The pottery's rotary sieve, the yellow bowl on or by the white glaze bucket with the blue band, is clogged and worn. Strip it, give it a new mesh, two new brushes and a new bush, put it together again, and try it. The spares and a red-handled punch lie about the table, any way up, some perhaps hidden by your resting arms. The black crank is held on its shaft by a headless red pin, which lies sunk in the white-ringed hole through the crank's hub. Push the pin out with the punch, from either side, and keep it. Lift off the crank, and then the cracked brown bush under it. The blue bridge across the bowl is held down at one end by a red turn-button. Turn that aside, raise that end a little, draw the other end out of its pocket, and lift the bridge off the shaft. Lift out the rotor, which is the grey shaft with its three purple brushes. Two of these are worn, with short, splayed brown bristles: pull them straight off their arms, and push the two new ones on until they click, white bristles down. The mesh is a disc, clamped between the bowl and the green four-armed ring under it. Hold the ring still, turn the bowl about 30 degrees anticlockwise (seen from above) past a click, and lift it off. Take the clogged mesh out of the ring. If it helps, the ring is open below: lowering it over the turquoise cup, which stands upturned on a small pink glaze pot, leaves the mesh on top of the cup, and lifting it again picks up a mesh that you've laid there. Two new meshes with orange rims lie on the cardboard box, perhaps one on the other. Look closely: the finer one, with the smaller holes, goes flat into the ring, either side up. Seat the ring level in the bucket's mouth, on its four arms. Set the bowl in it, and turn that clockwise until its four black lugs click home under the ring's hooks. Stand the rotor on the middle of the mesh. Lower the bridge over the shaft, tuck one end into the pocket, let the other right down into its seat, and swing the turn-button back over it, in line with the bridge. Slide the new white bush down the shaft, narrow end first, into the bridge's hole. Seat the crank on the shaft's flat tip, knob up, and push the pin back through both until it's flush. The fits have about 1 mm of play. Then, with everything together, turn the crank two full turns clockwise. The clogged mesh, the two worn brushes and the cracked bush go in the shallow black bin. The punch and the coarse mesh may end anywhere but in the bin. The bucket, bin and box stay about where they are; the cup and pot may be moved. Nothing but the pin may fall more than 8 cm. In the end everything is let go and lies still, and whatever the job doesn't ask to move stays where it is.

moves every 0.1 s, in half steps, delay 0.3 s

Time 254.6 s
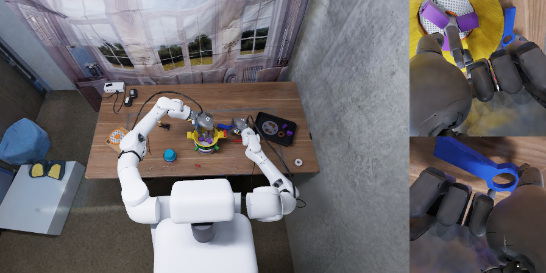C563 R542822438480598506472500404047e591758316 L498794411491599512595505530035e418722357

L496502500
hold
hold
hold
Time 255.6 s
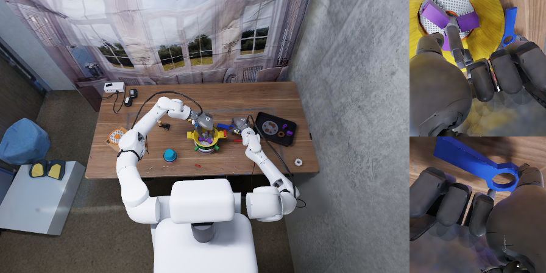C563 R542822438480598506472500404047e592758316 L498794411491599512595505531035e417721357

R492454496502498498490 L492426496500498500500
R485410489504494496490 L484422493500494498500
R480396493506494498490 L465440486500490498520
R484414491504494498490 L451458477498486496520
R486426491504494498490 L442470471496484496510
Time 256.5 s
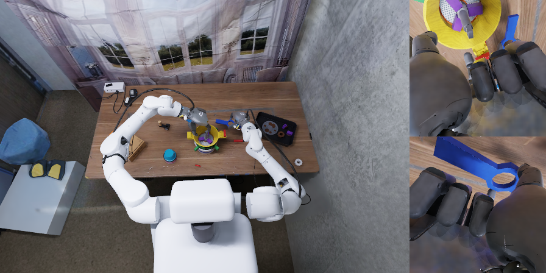C563 R538800435482598508477503403047e597754316 L490774405494600508592502540053e400717350

R492446500 L457498477496488498500
R486452493504496498490 L457498473496488496500
R477448485502494496490 L450494465494484494500
R469434484506492496490 L436496462494480496500
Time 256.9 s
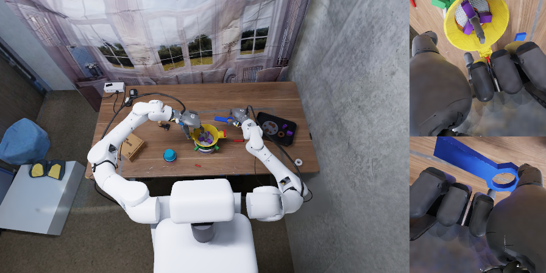C563 R536789434482598509479506402047e599751318 L482772399496600504588501548053e389716340

R457448477508490496490 L459502478496488498500
R446466467508488494490 L485502489
R444482465504490496490
R442492463506490496490
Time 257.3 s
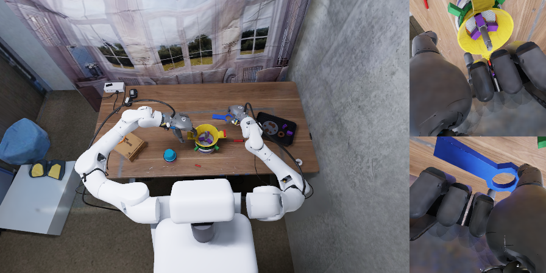C563 R532778431484598512483509402047e600749320 L473771394500600501582500557053e381715330

R438498460508488494490
R440504460504488496490e494504504
R440506460504488496490
R438500460506488494490
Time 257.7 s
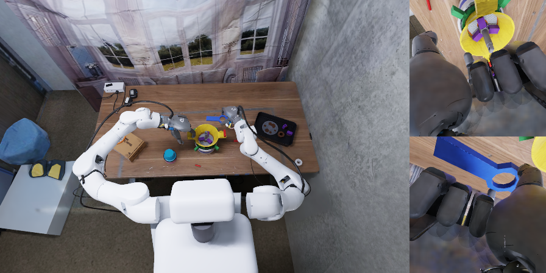C563 R522774425487598516490515402047e599750321 L472771393500600500582500558053e379714328

R440502460504488496490
R440506460504488496490
R442506463506488496490
R444508463504488496490
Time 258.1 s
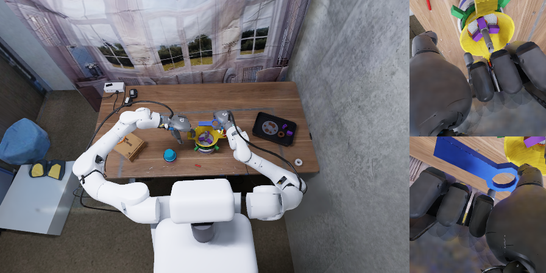C563 R511774418490597520498520402047e597752322 L472771393500600500582500558053e379714328

R463522476502492498490
R479532487
R490538491
R494528492
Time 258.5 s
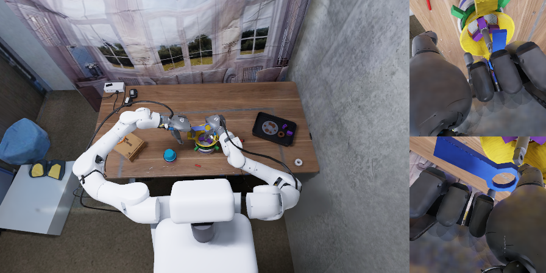C563 R501775412491597523506524403047e594754322 L472771393500600500582500558053e379714328

R500522496
R504520498
R508524498
R508520500
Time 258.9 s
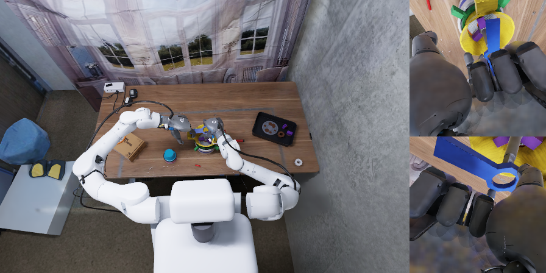C563 R499779411490597524507524403047e593756320 L472771393500600500582500558053e379714328

R508520500
R508520500
R506520500
R504512500
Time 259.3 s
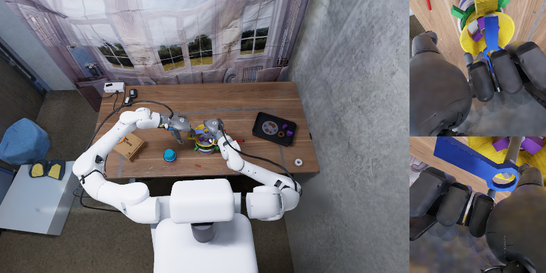C563 R500782411490597524507524403047e594756319 L472771393500600500582500558053e379714328

R502508500
R502506498
R502506498
R502506498
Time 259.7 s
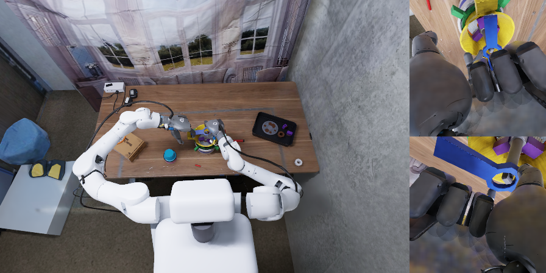C563 R501784411490597523507524403047e594756318 L472771393500600500582500558053e379714328

R500504500
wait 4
R500506500
R500510498500500498490
R500512498
R498512498
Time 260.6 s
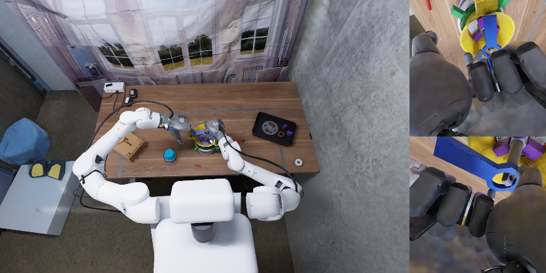C563 R501785411491597523507524403047e594756318 L472771393500600500582500558053e379714328

R498512498
R498514498
R496516498500500506490
R494516498499500512490
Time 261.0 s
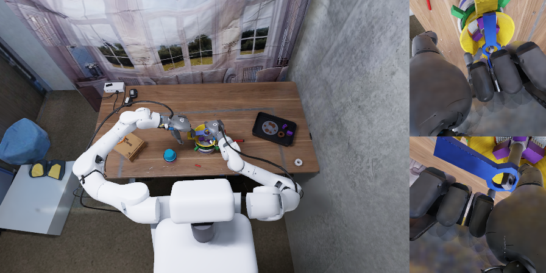C563 R501786411491597523507524403047e594756317 L472771393500600500582500558053e379714328

R500516498499500512490
R504514498499500512490
R506514498499500512490
R506514498499500512490
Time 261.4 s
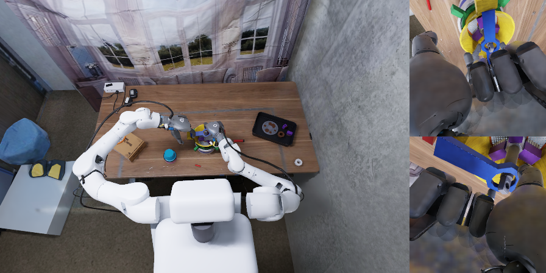C563 R500789411486596523506524403047e594757315 L472771393500600500582500558053e379714328

R504510494
R505506490
R502502494490500497490
R502500498480500499490
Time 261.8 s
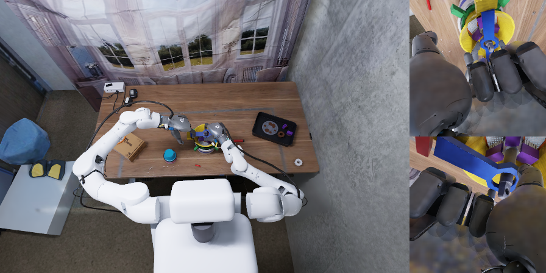C563 R500791411478595523504524403047e596757311 L472771393500600500582500558053e379714328

R500498504476500499490
R500498506476500499490
R500498508476500499490
R500498508476500499490
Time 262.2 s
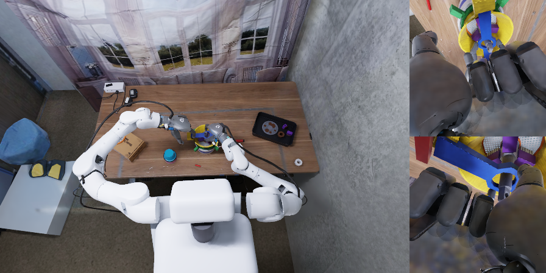C563 R501792409478597514504515401047e596756313 L472771393500600500582500558053e379714328

R499502510486502499490
R499506510
R500506504
R502506502
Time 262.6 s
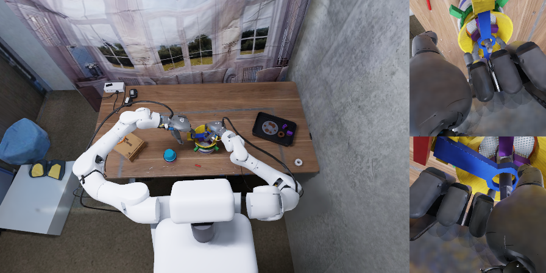C563 R501792410479598498505499400047e594755320 L472771393500600500582500558053e379714328

R502506500
R502506500
R502504500
R502504500
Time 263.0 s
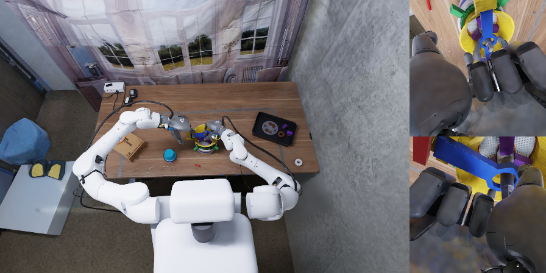C563 R500793411479598497504498400047e593755321 L472771393500600500582500558053e379714328

R502506500
R502504500
R502504500
R502504500
R502504500
R502504500
R502504500
R500504500
R496504500
R492504498
R490504497
R490504497
R490504495
R490504495
R490504495498498500490
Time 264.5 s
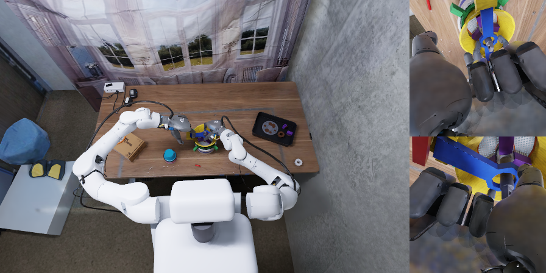C563 R499792411479598498504499400047e592756322 L472771393500600500582500558053e379714328

R494506496498498502490
R496504498498498504490
R498504496
R498504496
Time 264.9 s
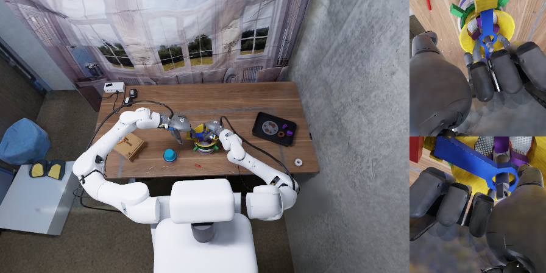C563 R498793411479598497504498400047e591756322 L472771393500600500582500558053e379714328

R498504496
R498504496
R498504496
R498504496
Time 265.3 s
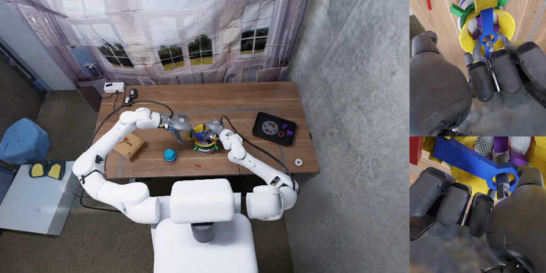C563 R498793411478597497504498400047e591756322 L472771393500600500582500558053e379714328

R498504496
R498504496
R498504496
R498504496
R498504496
R498504496
R498504496
R498504496500500500518
R498504496500500500518
R498504496500500500516
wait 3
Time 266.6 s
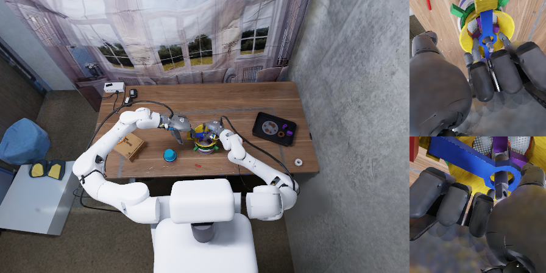C563 R498793411478597497504498400057e591756322 L472771393500600500582500558053e379714328

hold
R504470500
R508440500
R536420494502498496516
R561420486505498490516
R573444480507498486508
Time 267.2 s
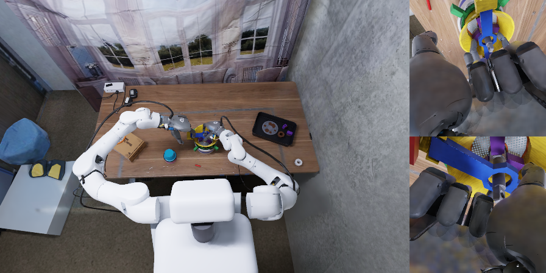C563 R498791409478597495504496400058e592755322 L472771393500600500582500558053e379714328

R567462478507498488500
R564480474503498488500
R564494474503496488500
R566504474503496488500
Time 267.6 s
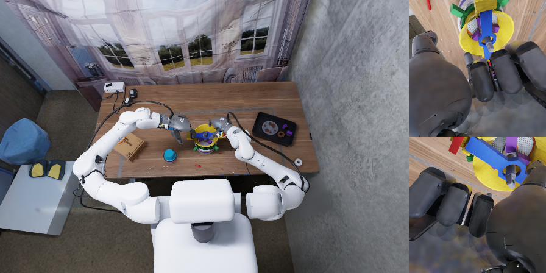C563 R509779406485599498505499400073e601748321 L472771393500600500582500558053e379714328

R564510474503498488500
R539506482502500492500
R529512486500498494500
R527516488500498494500
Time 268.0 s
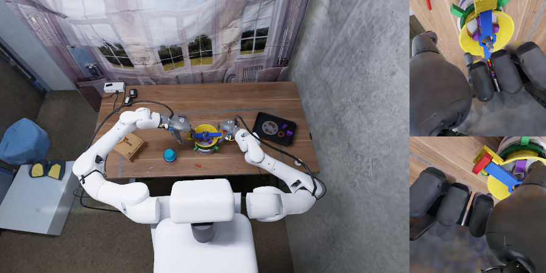C563 R522778401492600499507500400073e610740314 L472771393500600500582500558053e379714328

R529516490
R523514489500500496500
R519510491
R515508491500498496500
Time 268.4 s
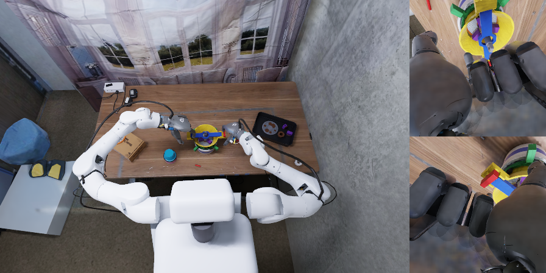C563 R528781399497600500508500400073e614736309 L472771393500600500582500558053e379714328

R512506493
R510506493e501506480
R512508495500498498500e499510480
R512510495
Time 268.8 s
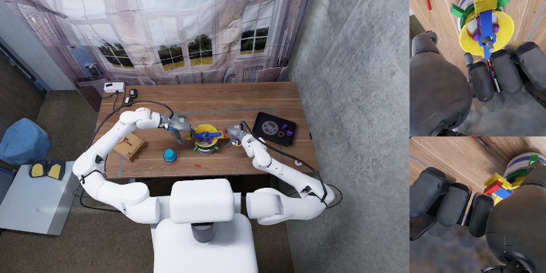C563 R532783397499600500508500400073e616733306 L472771393500600500582500558053e379714328

R510504499
hold
hold
hold
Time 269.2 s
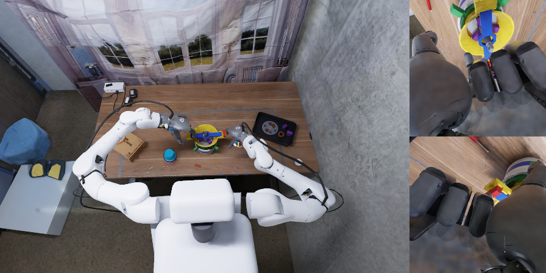C563 R533784396499600500509500400073e616734303 L472771393500600500582500558053e379714328

hold
R502518500502502498500
R502534502
R494536494
R488524493
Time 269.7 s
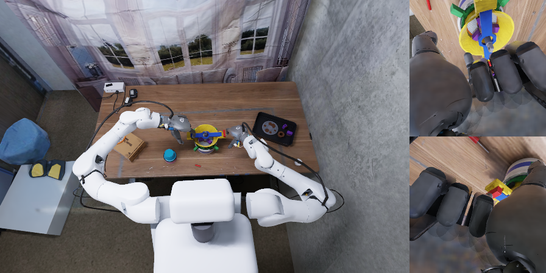C563 R534785397500600501509501400073e616734303 L472771393500600500582500558053e379714328

R482508495
R482500495
R480498495
R478496495
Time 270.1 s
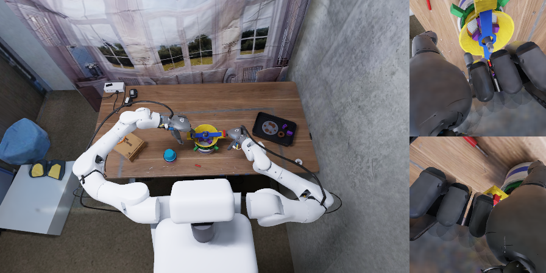C563 R533790396501600501508501400073e615736302 L472771393500600500582500558053e379714328

R478496499
R476496501
R478496505
R480496507
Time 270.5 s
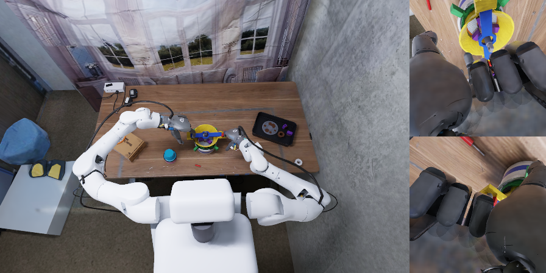C563 R530790395501600501507501400073e614739304 L472771393500600500582500558053e379714328

R483498511
R485498513
R492488504
R498478492
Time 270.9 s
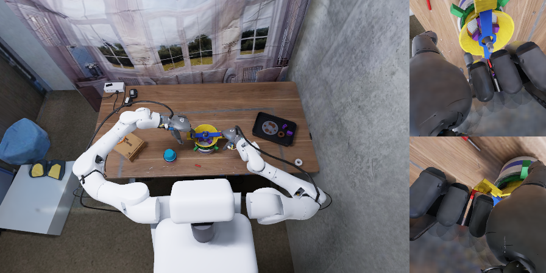C563 R526790396501600501508501400073e612741306 L472771393500600500582500558053e379714328

R501460490
R499450490
R498464498
R498480504
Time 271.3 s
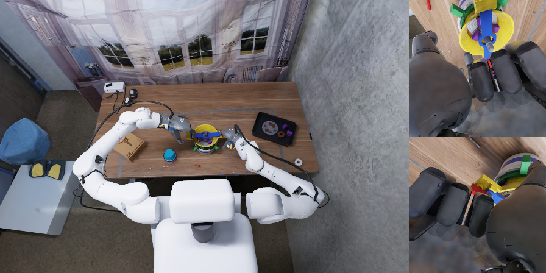C563 R525788396501600501508501400073e611742308 L472771393500600500582500558053e379714328

R500496500
R500496500
R498496500
hold
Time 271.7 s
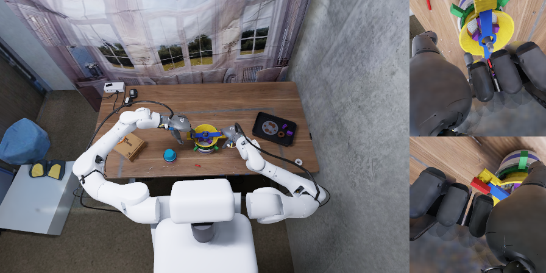C563 R525783395501600501508501400073e612741308 L472771393500600500582500558053e379714328

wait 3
R526508498500508500500 L483514523502492504500
R554516493500516500500 L465526544506484506500
R571524488498520498500 L457532556506480508500
R549520489498514498500 L470522536502486504500
R547520489498514500500 L472522536504486504500
